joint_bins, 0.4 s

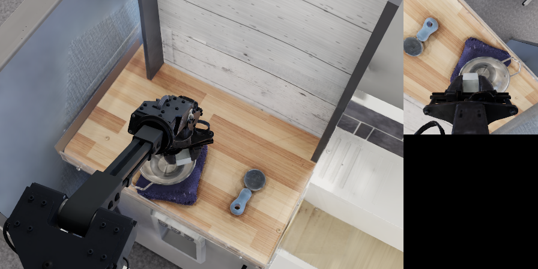R joints 9 3 35 3 50 -36, 262 39 70, 4 2 -100, -66 75 -1, 23. Camera -7 -147 819, 38 21 -90, 49 -87 0

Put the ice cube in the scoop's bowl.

89 130 130 134 104 97 0
